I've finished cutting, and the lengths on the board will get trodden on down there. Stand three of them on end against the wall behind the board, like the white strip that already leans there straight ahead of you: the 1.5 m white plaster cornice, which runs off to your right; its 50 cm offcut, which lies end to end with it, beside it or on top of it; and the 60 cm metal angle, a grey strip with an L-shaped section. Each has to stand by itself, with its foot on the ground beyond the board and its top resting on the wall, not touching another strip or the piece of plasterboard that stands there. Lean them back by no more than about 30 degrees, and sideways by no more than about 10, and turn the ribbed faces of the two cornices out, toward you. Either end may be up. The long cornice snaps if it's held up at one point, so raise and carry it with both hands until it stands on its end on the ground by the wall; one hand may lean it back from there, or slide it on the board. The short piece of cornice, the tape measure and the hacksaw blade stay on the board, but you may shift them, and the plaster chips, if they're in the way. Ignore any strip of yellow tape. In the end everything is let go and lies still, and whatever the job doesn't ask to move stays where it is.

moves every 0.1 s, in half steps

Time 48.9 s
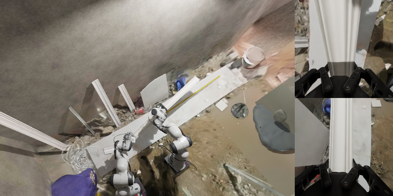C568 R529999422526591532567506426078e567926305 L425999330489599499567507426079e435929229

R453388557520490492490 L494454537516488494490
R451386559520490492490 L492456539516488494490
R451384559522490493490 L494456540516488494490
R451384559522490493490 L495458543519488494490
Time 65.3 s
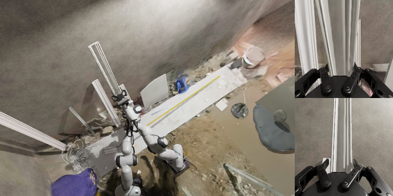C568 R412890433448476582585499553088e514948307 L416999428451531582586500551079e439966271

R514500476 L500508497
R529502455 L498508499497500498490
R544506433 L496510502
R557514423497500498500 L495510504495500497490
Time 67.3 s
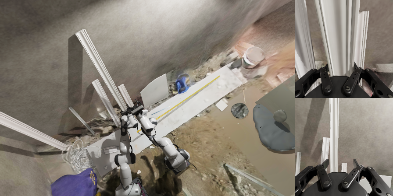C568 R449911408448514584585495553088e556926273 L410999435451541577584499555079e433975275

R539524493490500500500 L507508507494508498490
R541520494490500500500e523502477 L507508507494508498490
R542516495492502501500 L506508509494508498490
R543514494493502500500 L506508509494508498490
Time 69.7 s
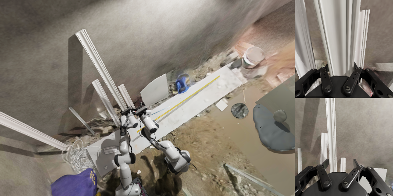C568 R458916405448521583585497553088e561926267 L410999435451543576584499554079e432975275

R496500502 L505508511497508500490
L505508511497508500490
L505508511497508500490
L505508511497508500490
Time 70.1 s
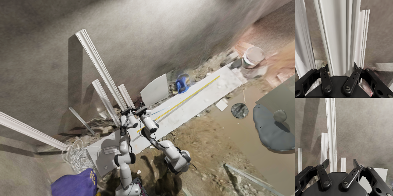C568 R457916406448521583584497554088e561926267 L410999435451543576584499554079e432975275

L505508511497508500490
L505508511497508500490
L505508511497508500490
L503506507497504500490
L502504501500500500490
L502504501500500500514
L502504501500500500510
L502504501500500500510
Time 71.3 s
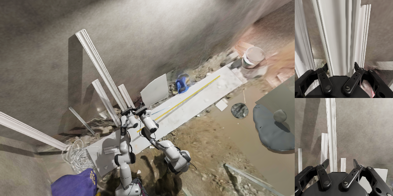C568 R457916406448521583584497554088e561926267 L410999435452545575584499554089e432977276

L500476503
L498486499
L497494498
L498500496
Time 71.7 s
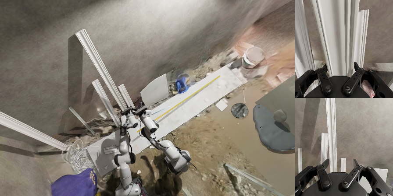C568 R457916406448521583584497554088e561926267 L410999436452543576584498554089e432976275

L513492475
L528480454
L540468433
L549460417
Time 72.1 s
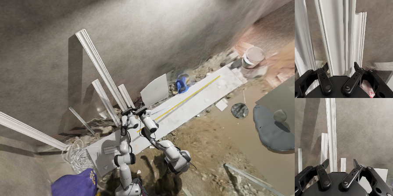C568 R457916406448521583584497554088e561926267 L413999433452542577585498553089e433971273

L544454406
L541454399
L530454394
L518454391496494499500
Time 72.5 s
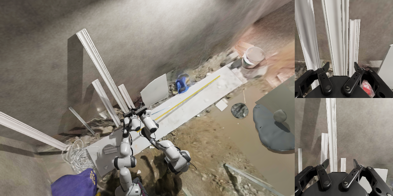C568 R457916406448521583584497554088e561926267 L421999424454543578586498552089e436958266

L509454389497494500500
L507454390497494500500
L505454389497494500500
L505454391497494500500
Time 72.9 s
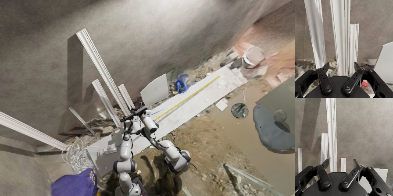C568 R457916406448521583584497554088e561926267 L424999412454543578586498552089e438946256

L505452391497494500500
L506452394498494499500
L501466418498494499500
L496482439498492499500
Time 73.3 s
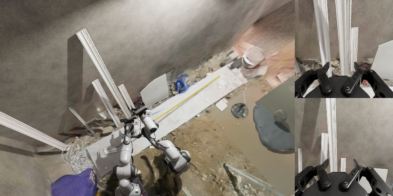C568 R457916406448521583584497554088e561926267 L426999402454543578586499551089e439938247

L492498460498492499500
L491508474500494497500
L491512481500494497500
L490510486500494497500
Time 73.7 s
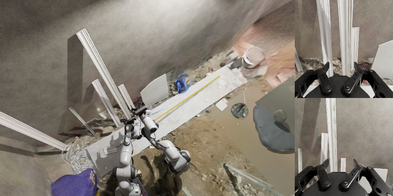C568 R457916406448521583584497554088e561926267 L426999398453543577585499553089e439936244

L492504490
L496498492
L498496496
L500496497
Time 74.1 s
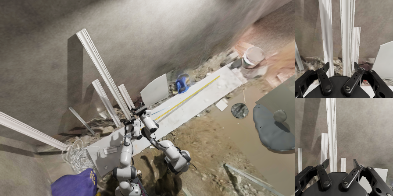C568 R457916406448521583584497554088e561926267 L425999397452543576584499554089e439936243

hold
hold
hold
hold
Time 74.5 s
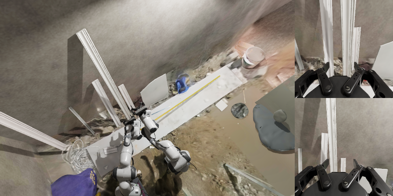C568 R457916406448521583584497554088e561926267 L425999397452544576584498554089e440936243

hold
hold
hold
hold
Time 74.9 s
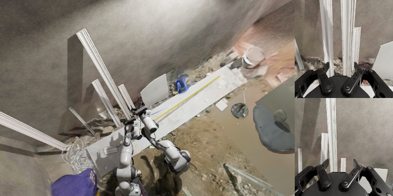C568 R457916406448521583584497554088e561926267 L425999397452544576584499554089e440936243

hold
hold
hold
hold
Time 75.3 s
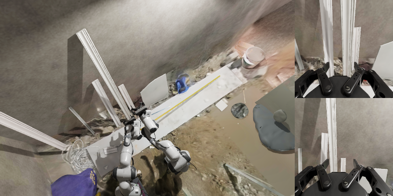C568 R457916406448521583584497554088e561926267 L425999397452544576584499554089e440936243

hold
hold
hold
hold
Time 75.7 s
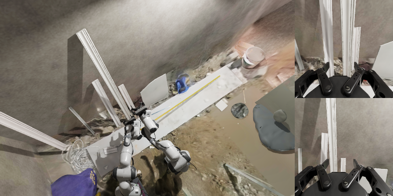C568 R457916406448521583584497554088e561926267 L425999397452544576584499554089e440936243

done
